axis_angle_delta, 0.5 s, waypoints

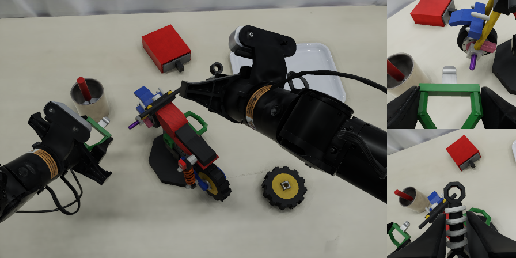R 307 -45 282, 68 33 -66, 8 -92 -38, 18. L 314 170 130, 71 -39 -58, -61 -75 -24, 57. Camera -6 20 737, 47 -5 -88, -4 -100 4

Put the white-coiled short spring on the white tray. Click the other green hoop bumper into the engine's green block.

right position: 9.6 -9.3 -2.2; rotation: -0.17 0.18 -0.97 18.7; gripper: 0.0
left position: -4.9 -7.9 -2.7; rotation: -0.53 0.52 -0.67 19.0; gripper: 1.7
